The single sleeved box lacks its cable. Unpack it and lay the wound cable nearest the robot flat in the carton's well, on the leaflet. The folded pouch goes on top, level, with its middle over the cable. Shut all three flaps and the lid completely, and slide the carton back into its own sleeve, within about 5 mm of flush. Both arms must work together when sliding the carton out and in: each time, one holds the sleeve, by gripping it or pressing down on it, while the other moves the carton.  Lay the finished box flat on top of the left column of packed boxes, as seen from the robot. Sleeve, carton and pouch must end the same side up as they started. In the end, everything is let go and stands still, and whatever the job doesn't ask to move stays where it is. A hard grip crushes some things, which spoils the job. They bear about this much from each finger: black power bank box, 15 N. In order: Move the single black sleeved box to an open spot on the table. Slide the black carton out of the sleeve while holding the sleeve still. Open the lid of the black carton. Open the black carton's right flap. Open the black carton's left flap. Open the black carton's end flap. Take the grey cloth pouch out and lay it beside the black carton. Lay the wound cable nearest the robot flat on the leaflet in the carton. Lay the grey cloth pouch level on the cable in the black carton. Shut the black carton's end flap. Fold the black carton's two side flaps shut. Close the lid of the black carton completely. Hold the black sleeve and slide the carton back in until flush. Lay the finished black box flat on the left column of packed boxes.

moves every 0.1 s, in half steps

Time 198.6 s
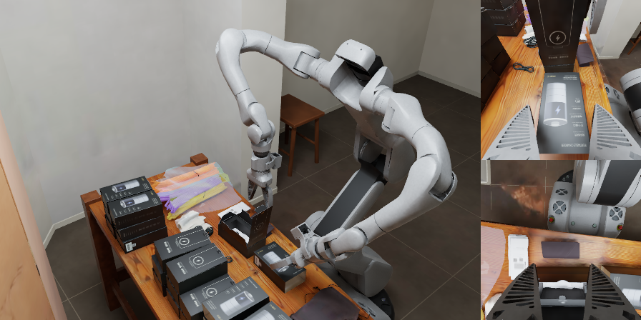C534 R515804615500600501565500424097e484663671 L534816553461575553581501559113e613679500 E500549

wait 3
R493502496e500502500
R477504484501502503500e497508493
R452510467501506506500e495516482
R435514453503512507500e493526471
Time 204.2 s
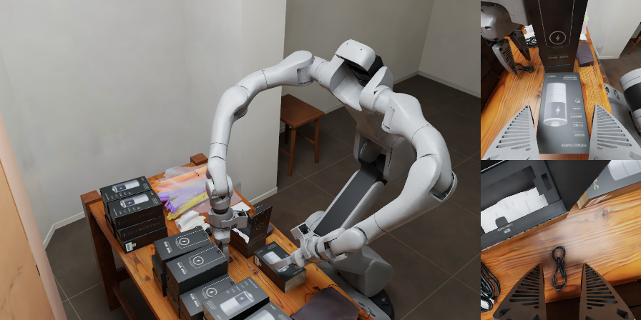C534 R478833568500600499529499404072e492710643 L534816553461575553581501559113e613679500 E500549

R498510506502500501495
R499508504500500500495
R498508506500500500495
R498508506503500499495
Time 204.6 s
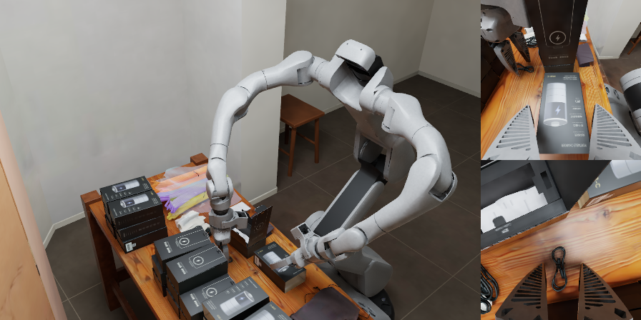C534 R478834568500600499530499404064e492711643 L534816553461575553581501559113e613679500 E500549

R498510506503500499495
R502508504500500500495
R504508505500500500495
R498506506500502500495
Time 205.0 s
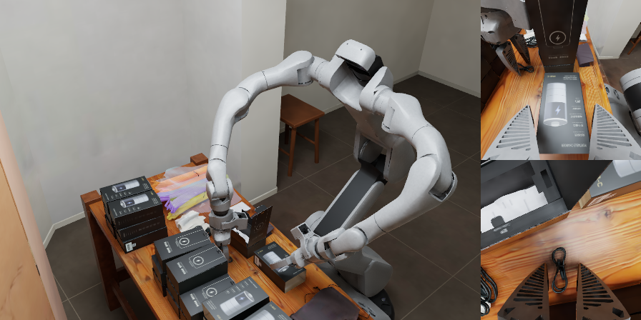C534 R478835569501600499530499405055e493711642 L534816553461575553581501559113e613679500 E500549

R498506506502502501495
R497506505502500501495
R499508504500500500495
R499506504500500500495
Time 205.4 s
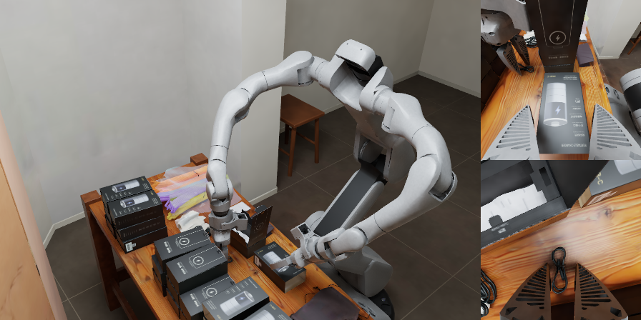C534 R478836568500600499529499404047e493712642 L534816553461575553581501559113e613679500 E500549

R498504506503500499495
R499504504503500499495
R502502504500500500495
R504502505500500500495
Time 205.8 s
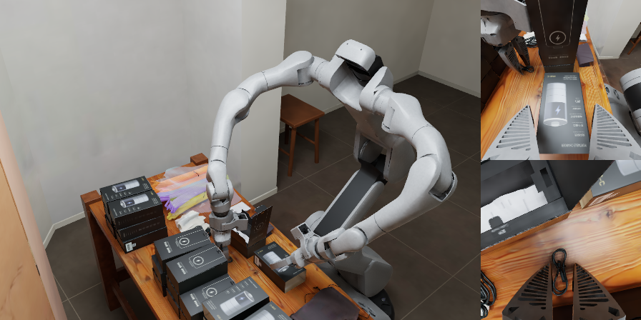C534 R479836569501600500530500404038e493712642 L534816553461575553581501559113e613679500 E500549

R498500503500502500495
R494500501502500501495
R497500501500500500495
R503500499500500500495
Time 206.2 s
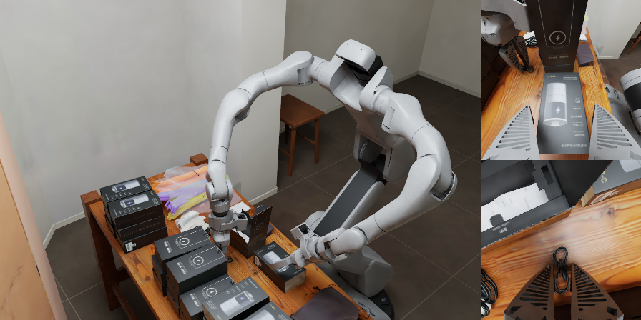C534 R478836569500600500529500404030e493712642 L534816553461575553581501559113e613679500 E500549

R503500499500500500495
R501500498500500500495
R501500498500500500495
R500500500500500500495
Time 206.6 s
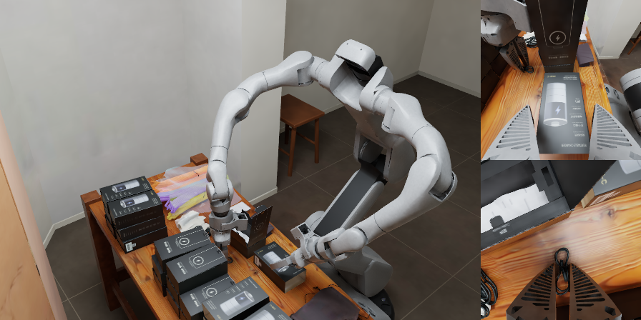C534 R478836569500600500529500404023e493712642 L534816553461575553581501559113e613679500 E500549

R500500500500500500495
R498500499500500500495
R498500499500500500495
R500500500500500500509
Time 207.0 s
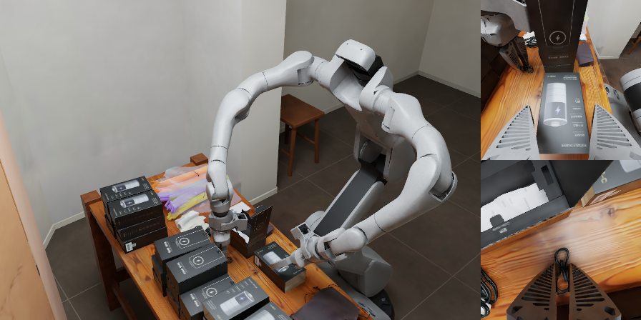C534 R478836569500600500529500404023e493712642 L534816553461575553581501559113e613679500 E500549

hold
hold
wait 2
R499488504
R497476508
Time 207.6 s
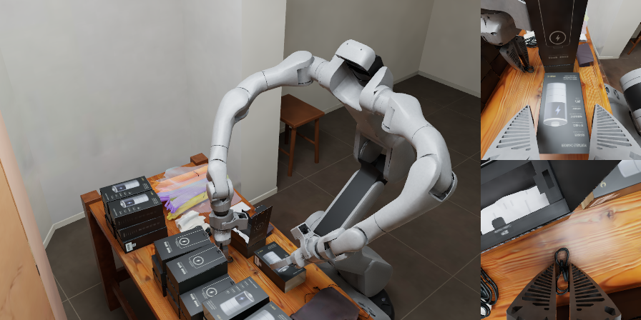C534 R478835570500600500530500405023e493711643 L534816553461575553581501559113e613679500 E500549

R494480505
R489488512500496500500
R488490521500492500500
R485488526500488500500
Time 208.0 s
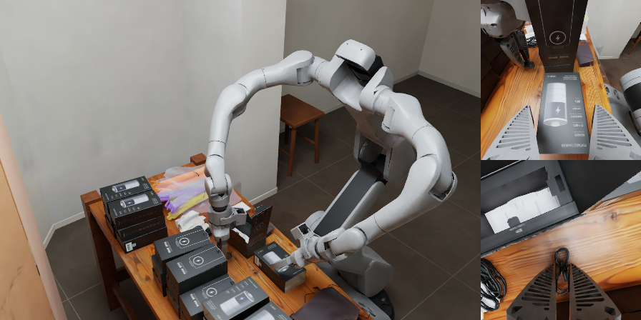C534 R477832573501600500533500406023e490709646 L534816553461575553581501559113e613679500 E500549

R485486526500488500500
R485486526499488502500
R485486526501488503500
R484488523502488501500
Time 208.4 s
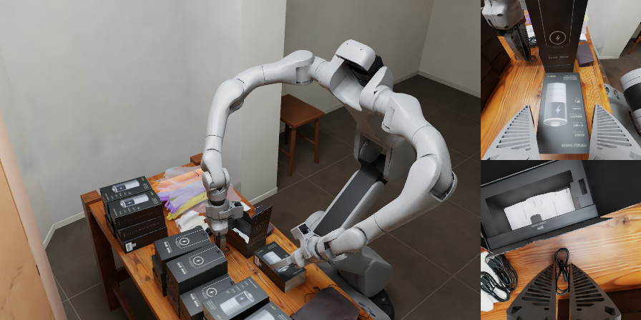C534 R475830578501600500540500408023e488705650 L534816553461575553581501559113e613679500 E500549

R488490521500476500500
R491492523499464502500
R494492523500460500500
R498492521500460500500
